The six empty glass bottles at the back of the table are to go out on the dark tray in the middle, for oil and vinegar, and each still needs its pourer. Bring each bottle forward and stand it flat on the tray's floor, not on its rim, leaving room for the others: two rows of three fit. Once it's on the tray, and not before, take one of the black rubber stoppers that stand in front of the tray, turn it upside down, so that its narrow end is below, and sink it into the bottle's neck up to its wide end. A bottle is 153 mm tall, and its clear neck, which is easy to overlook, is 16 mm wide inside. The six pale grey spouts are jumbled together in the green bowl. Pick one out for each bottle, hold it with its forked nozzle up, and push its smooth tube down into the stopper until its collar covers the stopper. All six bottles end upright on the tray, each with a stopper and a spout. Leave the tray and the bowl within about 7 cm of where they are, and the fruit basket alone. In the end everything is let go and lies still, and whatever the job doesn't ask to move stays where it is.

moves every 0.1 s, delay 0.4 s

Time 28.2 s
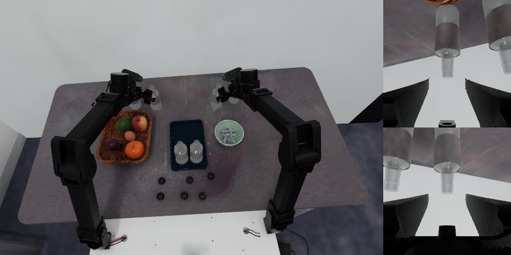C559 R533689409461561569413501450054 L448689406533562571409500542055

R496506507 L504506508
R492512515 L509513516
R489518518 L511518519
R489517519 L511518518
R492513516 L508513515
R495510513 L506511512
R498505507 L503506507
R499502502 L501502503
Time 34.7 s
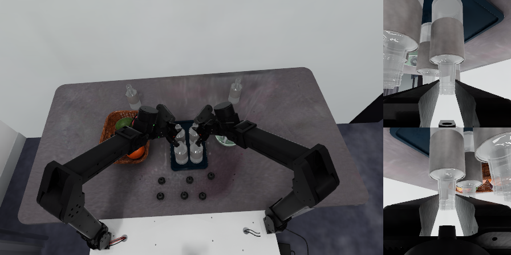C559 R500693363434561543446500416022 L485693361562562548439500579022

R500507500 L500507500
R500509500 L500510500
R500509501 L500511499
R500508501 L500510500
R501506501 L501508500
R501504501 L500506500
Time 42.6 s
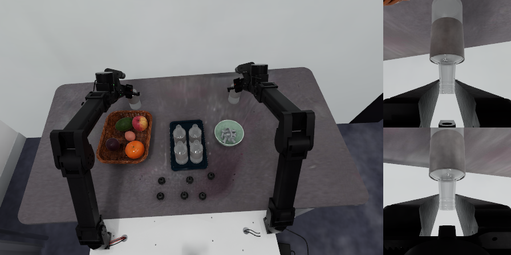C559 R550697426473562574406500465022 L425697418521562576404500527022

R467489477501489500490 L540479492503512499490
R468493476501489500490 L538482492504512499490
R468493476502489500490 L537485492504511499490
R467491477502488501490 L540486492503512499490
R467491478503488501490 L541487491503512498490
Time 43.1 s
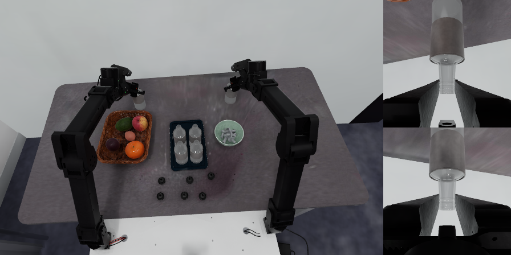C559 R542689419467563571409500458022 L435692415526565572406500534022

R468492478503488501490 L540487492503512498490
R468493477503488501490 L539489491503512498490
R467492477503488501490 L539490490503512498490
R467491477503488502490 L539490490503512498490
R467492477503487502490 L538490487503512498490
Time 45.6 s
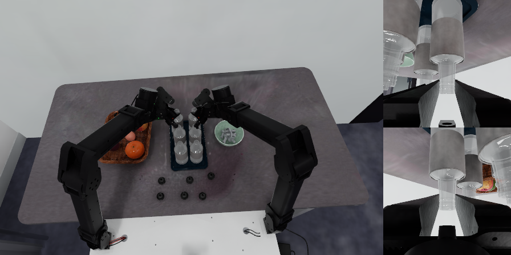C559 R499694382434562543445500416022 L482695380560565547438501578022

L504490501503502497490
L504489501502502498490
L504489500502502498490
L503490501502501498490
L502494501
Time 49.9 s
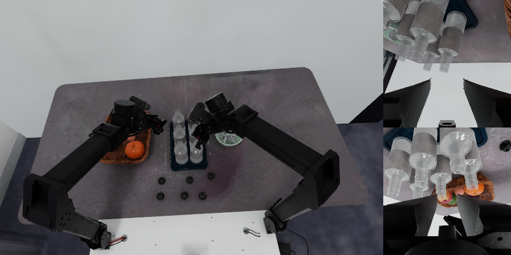C559 R499683348445580523457497410028 L467684366558558558421525556050

R490508477497495494500 L487492493498492494500
R489511480497495494500 L487493493498492494500
R485515479498494493500 L484494490498491493500
R481520473497491492500 L481492489497489492500
R488513482498495494500 L487492493499492494500
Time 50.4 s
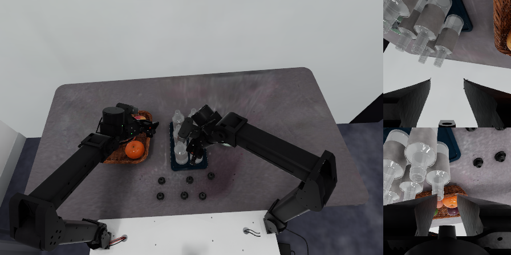C559 R494686334451586513468496405028 L460682361555555563417536542050

R488514484499496494500 L487494493498492494500
R484518482499494492500 L484494490498490493500
R479523477498492491500 L481492488498489492500
R487516484499495493500 L487494492498492494500
R488516485500496494500 L487495492498492494500
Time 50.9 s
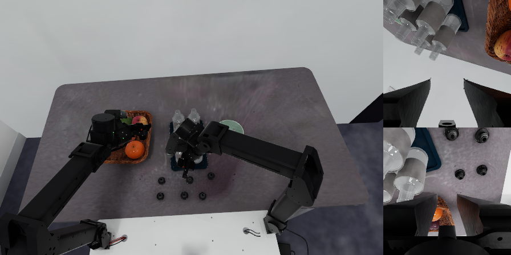C559 R487693324460591506479497402028 L454680356552552567416546529050

R485519484501495492500 L484495490498490493500
R481525479500493491500 L481493488498489492500
R488517485500496493500 L486494493498492494500
R492520489500497494500 L484494490498490493500
R492524491501498494500 L481494486497488491500
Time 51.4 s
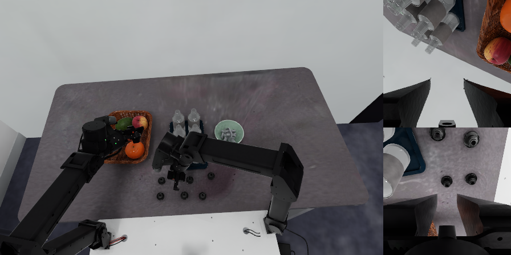C559 R479702316470595502490499401028 L447678351548550572419556516050

R492524490500498495500 L483494488498489492500
R495511495 L483495490498489492500
R498501501 L483495489498489492500
L484494489499490493500
L488495492500492494500
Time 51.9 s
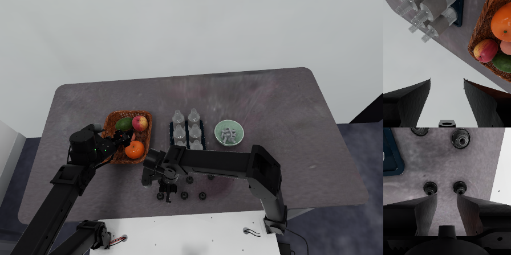C559 R474713308481598500498500400028 L440675345542546578425566501050

L490496494500494495500
L491496495500494496500
L492496495500495497500
L492496495500495497500
L492497495500495497500
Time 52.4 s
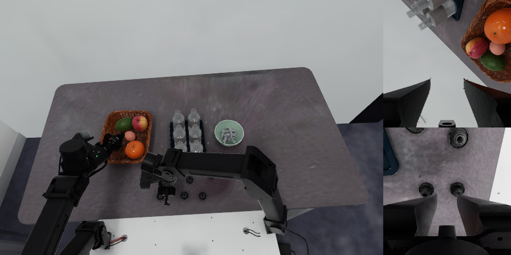C559 R473715308482598500499500400028 L434674340536544582434574489050

L492496495501495497500
L494497496501497498500
L496497498
L499498499
L500498499
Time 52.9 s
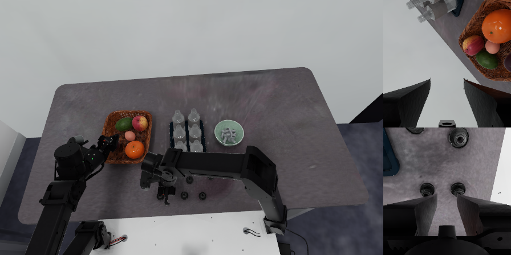C559 R473715308482598500498500400028 L430673338532543584439578483050

L500497499
L500497499
L500498500
hold
hold
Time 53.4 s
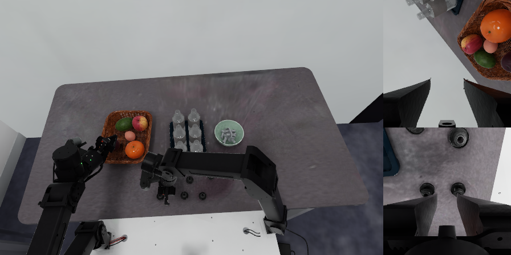C559 R473715308482598500498500400028 L429673337531543585441579482050

R493506511
R487512520
R488513519
R490514513
R491513510
R492514509
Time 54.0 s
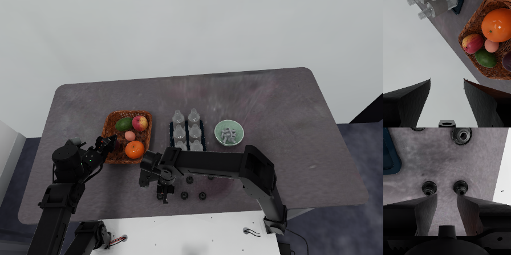C559 R471715310482598500497500400028 L429672337531542585441579483050

R493512508
R493509506
R496506503
R497506500
R498508499
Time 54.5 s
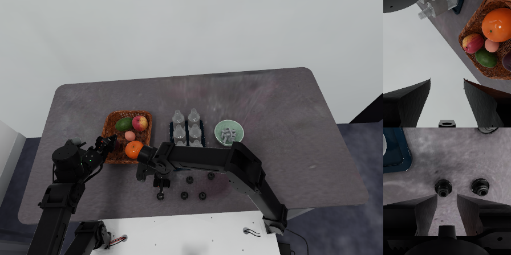C559 R467721317483598501496500400028 L429672337531542585441579483050

R498511499
R500512498
R500511498
R500508498
R500505498
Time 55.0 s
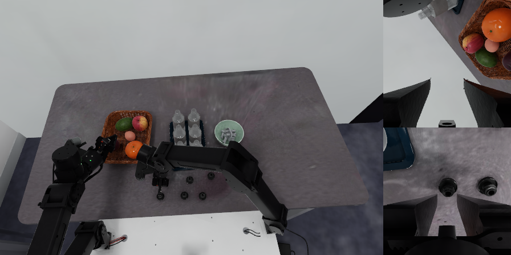C559 R465724319482598501497501400028 L429672337531542585441579483050

R501504498500499499472
R501504497500499499472
R501504498500499499485
R500504497499498499487
R500504497499499500488
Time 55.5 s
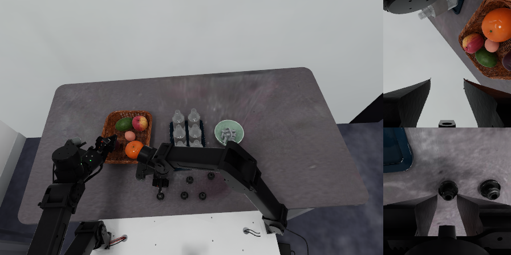C559 R465726319482598501497501400022 L429672337531542585441579483050

R500504497499499500488
R500503498
R500503498
R500503498
R500503498
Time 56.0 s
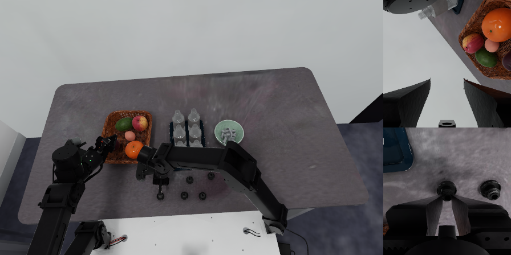C559 R465726319482598502497501400013 L429672337531542585441579483050

R500502498
R500502498
R500503498
R500502498
R500502498
R500503498
R500503498
R500502498
R500502498
R501491497500500502490 L510500496501502495500
R501480497500501505490 L520501492502505490500
R504472496501503511490 L529502489502508485500
R504466499504505517490 L533501489502510483500
R503464501505506521490 L534500488501511482506
R502465502505507522490 L533499488501511482506
R503464502505507523490 L533498488500511482500
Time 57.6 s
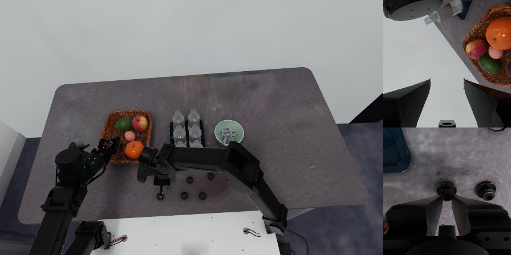C559 R467724317479598501498500400013 L434673335537538585445583487050

R503463502505507523490 L533498488499512483500
R504463502505506523490 L533498488498513483500
R504463501505506524490 L533499488498513484500
R505462501504506524490 L533499488497514484500
R505461501504505524490 L532498488497514484500
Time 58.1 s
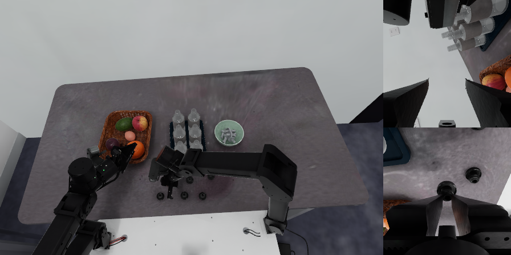C559 R471712314452588507491503400013 L450675330559524577467594497056

R506460502505505524490 L532498488496514485500
R507461502505505524490 L532497488496515485500
R508460504505505524490 L530496492496513488500
R510460504505505524490 L528495495497512490500
R512460506505505524490 L516495498499507493500
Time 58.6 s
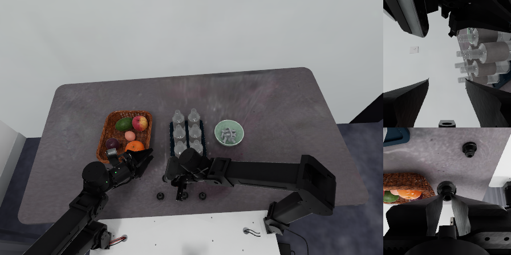C559 R475699312427567513484502401013 L465677326579510561489599497056

R514461508505506524490 L506495499500503496500
R516464513506507523490 L501496499
R518467516506508523490
R519474522507509523490
R518478524508510523490
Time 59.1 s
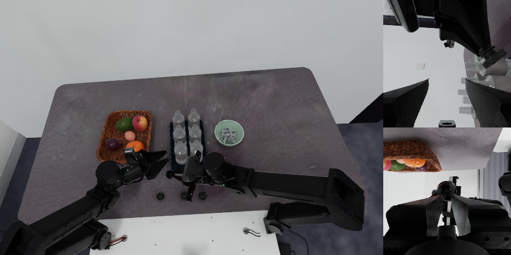C559 R481687311410539520479501402013 L476677324588500547503600494056

R516480526509510522490
R515479527510509522490
R505478524509506518490
R495477518507503514490
R495480511505502509490
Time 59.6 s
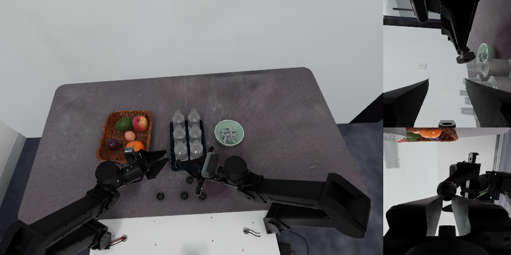C559 R488682319406510532467500405013 L476676324588500547504600494056

R499484507503502506490
R502488505502502504490 L509499504
R502490504501502503490 L517499507
R502490504501502503490 L515498509
R502490504501502503490 L512498509
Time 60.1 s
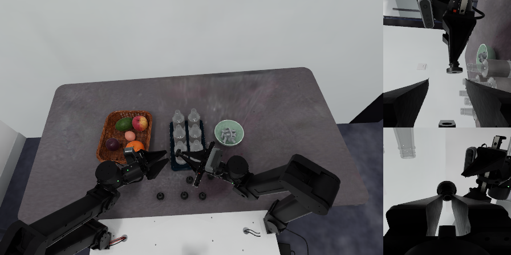C559 R488679326408491537463501407013 L477676323588500547504600494056

R502493504 L510498508
R502496503 L509498506
R501498502 L507497505
R500498501 L504497504
L503498504
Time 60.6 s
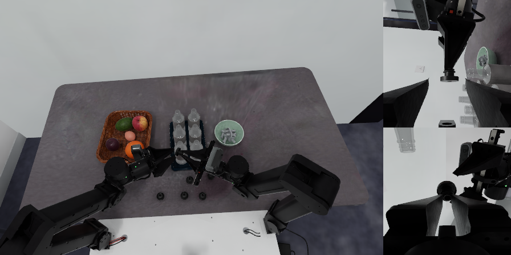C559 R488677327408488537462501407013 L483677326589501545503600493056

L505499505
L506499505
L505498504
L502498503
L500498503
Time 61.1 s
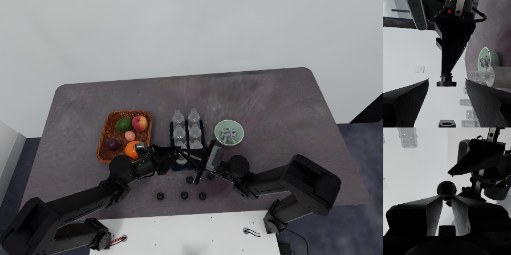C559 R489676327409487538461501408013 L486676328589500545503600493056

L499499502501499500460
L499499502501499500460
L499499502501499500460
L499500502501499500473
L499500501501499500473
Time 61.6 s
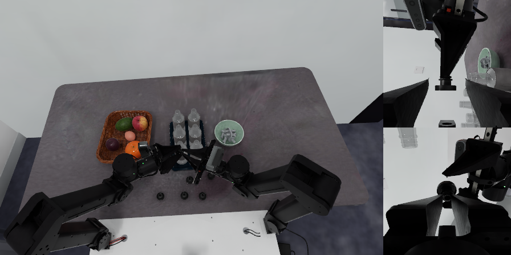C559 R489676327409487538461501408013 L488677329589501545503600493049

L499499501501499500473
hold
hold
hold
hold
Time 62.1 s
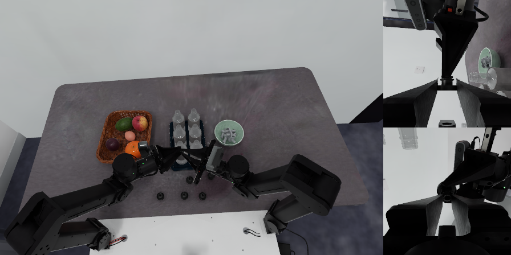C559 R489676328409487539461501408012 L488676329589500546503600493028

R500500499500499500514
R500500499500499500513
R500500500500500500511
L501501498
L501501497
L501501498
L501502498
R510503495498501497500
R521506490496502495500
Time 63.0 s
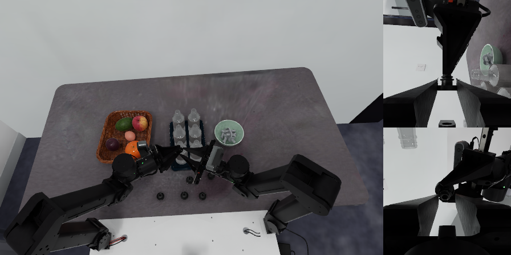C559 R489676327408487538461501408024 L487676330588500548503600495028

R520516490491503489500 L503500507503499504490
R513524493486503485500 L505501515507497509490
R508531493484503481500 L506501523511495514490
R506533493484502480500 L505503526513494517490
R505532494485502480500 L505504527513494519490
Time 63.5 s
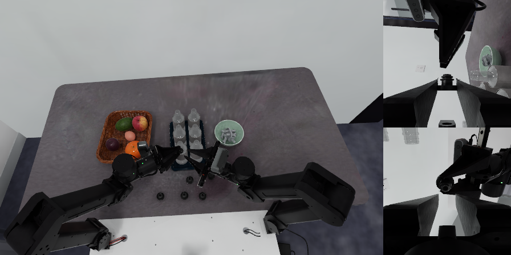C559 R493675325409490540460500408024 L488676329588500547502600494028

R505531494486501480500 L505505526513495519490
R505529493487501480500 L505505526513496520490
R504528493487501480500 L506505525512497520490
R504527493488501479500 L505505525512497520490
R504527493489501479500 L505505524512498520490
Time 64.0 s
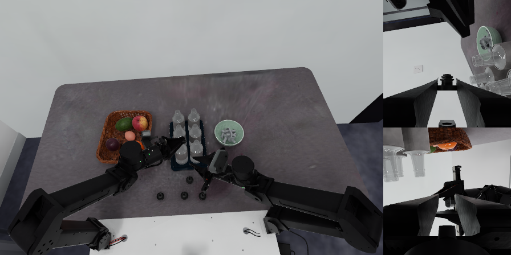C559 R497686322412523541456493410024 L491676340584512553481598509028

R505526493490500480500 L505505524512499521490
R505526494490500480500 L505504524511500521490
R505525494491500479500 L504505524511500521490
R504524494492499479500 L504505523510501522490
R505524494493499479500 L504505523510502522490
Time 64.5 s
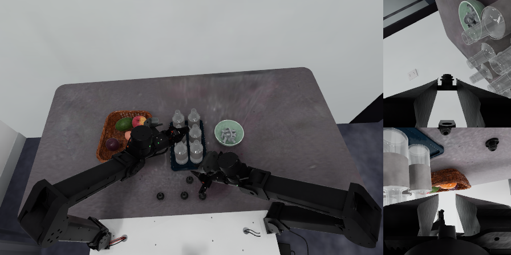C559 R498698319425557535453492412024 L493677351576526559452585524028

R505523494493499479500 L504504523510502522490
R505523496495499483500 L504506523509503522490
R504524497496500487500 L504506522509504522490
R503515499498500492500 L504506521508504522490
R500504500500500497500 L504506521508504522490
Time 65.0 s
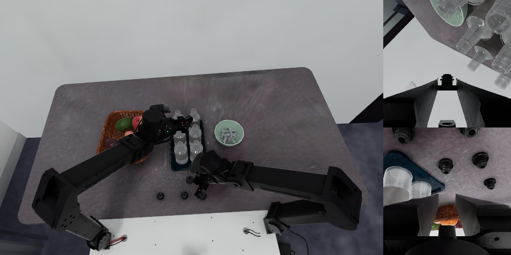C559 R500710316449582525452496412024 L496677362567540562430561536028

L504507521507505522490
L503507521506506521490
L501507513504504515490
L500507511503504513490
L501507512503504513490
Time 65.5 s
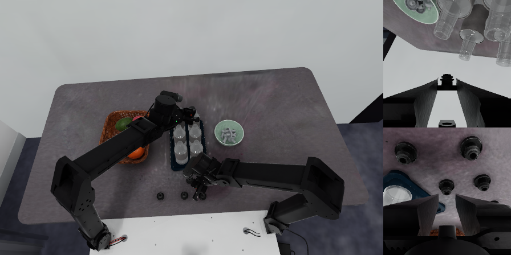C559 R501718315461590521453500412024 L498678373556553564417531547028

L501507512503504513490
L500506507502502509490
L499507504501501505490
L500508503501501504490
L500510504501500504490
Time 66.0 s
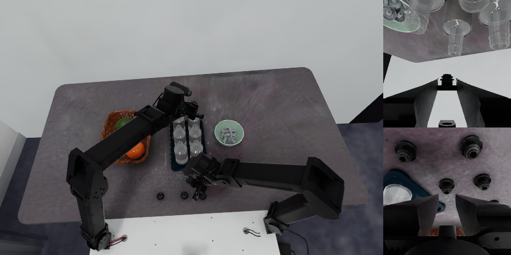C559 R501717315461590521452500412024 L500680380549561563417509555028

L500510504501500504490
L501509504501501503490
L501507503
L501504503
L500502502
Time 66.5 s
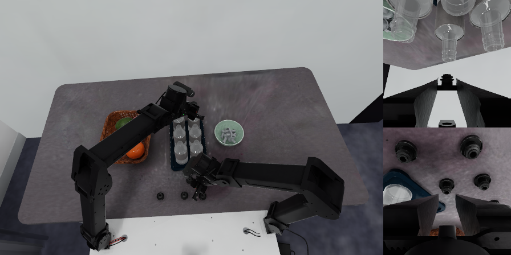C559 R501717315461590521452500412024 L499683381545564562418502557028

L500502502
L500502502
L500502502
L500501502
hold
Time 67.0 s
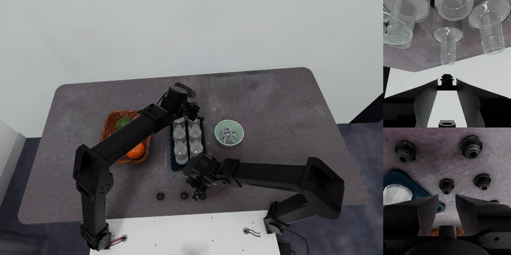C559 R501717315461590521452500412024 L500684381545564562418501558028

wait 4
R491505506 L500502500
R482510511 L500503501
R485508509 L500504501
R489510507 L499507500
R492514506 L499507499
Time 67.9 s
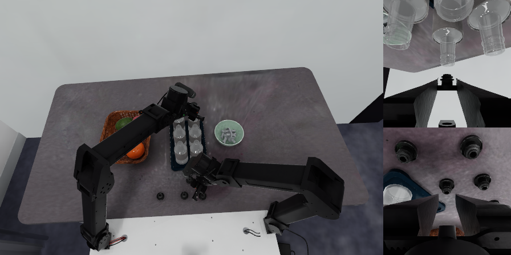C559 R501718316462590521452501412024 L500685382544564563418500558028

R493514506 L500506499
R496512504 L500507499
R498511502 L500509499
R500510500 L500509499
R501506500 L500508499
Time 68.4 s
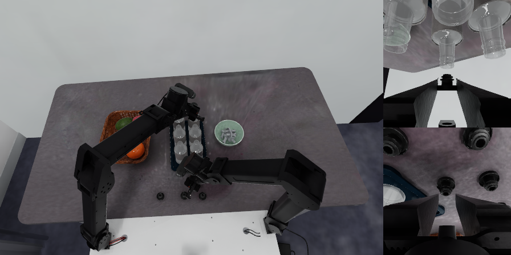C559 R495723318462590521452501412024 L500686382544564563418500558028

R501503500 L500508499
L500509499
R501502500500500500475 L500509499
R501502500500500500475 L500510499
R501501500500500500486 L500508499
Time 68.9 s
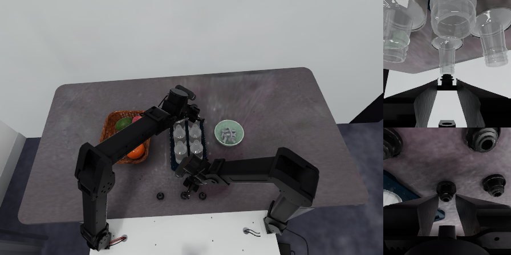C559 R494727319462590522452500412024 L500689382544564563418500558028

R501501500500500500487 L500505499
R501501500500500500487 L500503499
L500502499
L500502499
L499502499
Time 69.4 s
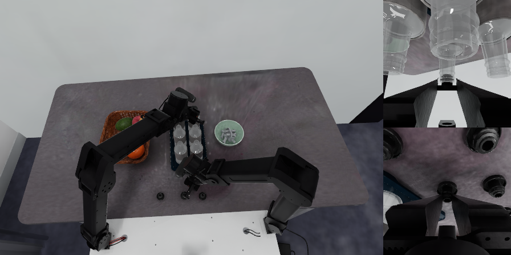C559 R494727319461590522452500412013 L500692382544564563418500558028

L499502499
hold
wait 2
R500488500501500503490 L500500500500500500514
R500477500502500506490 L500500500500500500514
R498469502504500513490 L496491494499499498512
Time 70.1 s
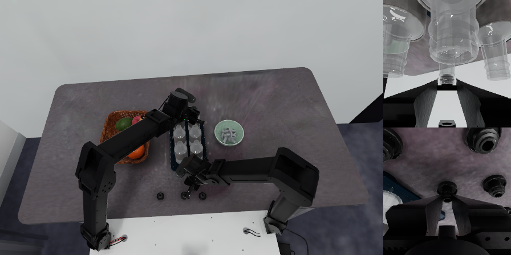C559 R494727319461590522452500412013 L500692382544564563418500558028

R498470502505500518490 L491481488499498496500
R496470502507500521490 L490478485497495489500
R493467504508499522490 L492482484495493484500
R493465505509499522490 L494489483492492481500
R494465505510499522490 L494490483492492479500
R494465504511499522490 L494488482492492478500
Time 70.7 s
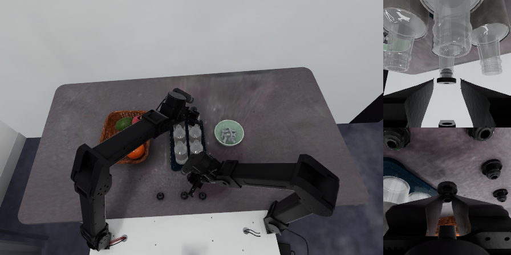C559 R496718320448581527450497413013 L497689379545563563417503556041

R494464505511499522490 L494488482492492478500
R494462505512498522490 L494488481491493478516
R494462505512498522490 L494489481491494478516
R495461505513498522490 L494490481491494478509
R495461504514498522490 L494490480491495479500
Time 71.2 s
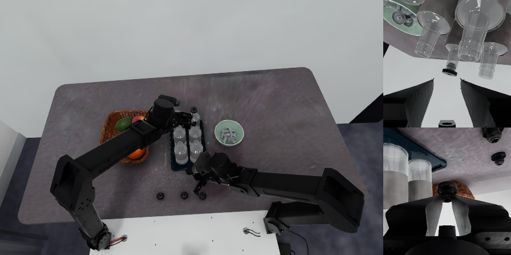C559 R495705322426556536452492413013 L493685371554555563416532544041

R495460504515497521490 L493490480490495479500
R495460504515497521490 L493490480490496478500
R495460504516497520490 L493491480489496478500
R495461504516497519490 L493491479489497479500
R490469505513497515490 L493490479489497479500
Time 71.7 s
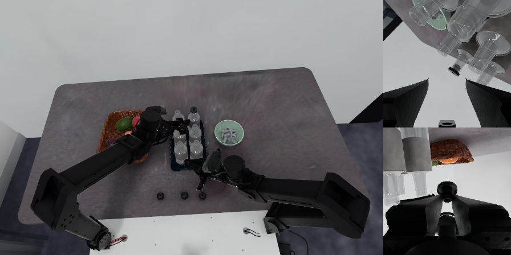C559 R494692324412524542456492411013 L490682361564545563427562530056

R486477505510497511490 L492491478488498479500
R489484503506497506490 L492492478488499479500
R495488499503498504490 L492492478488499479500
R497493498 L492493477487500480500
R498494498 L491492477487500480500
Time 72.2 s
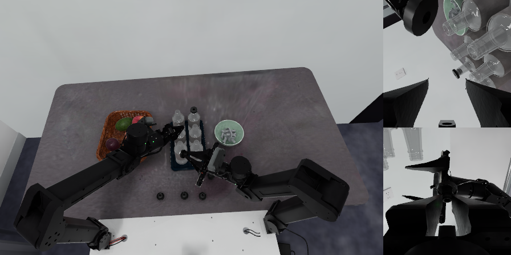C559 R491680327409493541459498409013 L486680351572533561450586514056

R498495498 L491493476487501480500
R498495498 L491494476487502480500
R498497498 L491494476486502481500
R499498499 L492494476486503481500
L492494475486504482500
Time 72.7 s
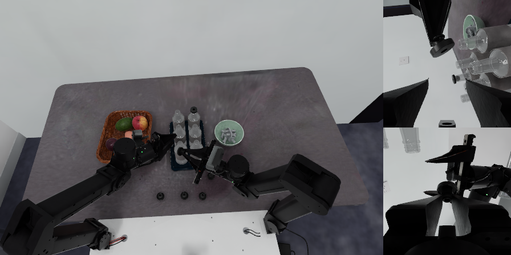C559 R489677328409488539461500408013 L481679340580520557479598495056

L491495474486504482500
L496494478487505484500
L502494483489506487500
L503494491494505492500
L502496495498503496500
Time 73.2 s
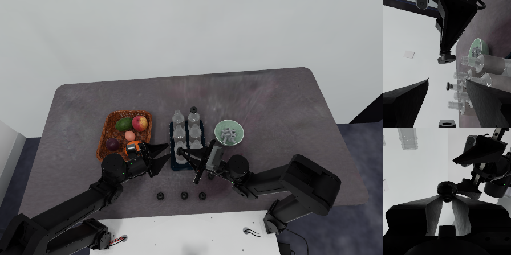C559 R489676328409488539461500408013 L477679329585507552507597475056

L501497497
L501498498
L501498498
L500498498
L509499503
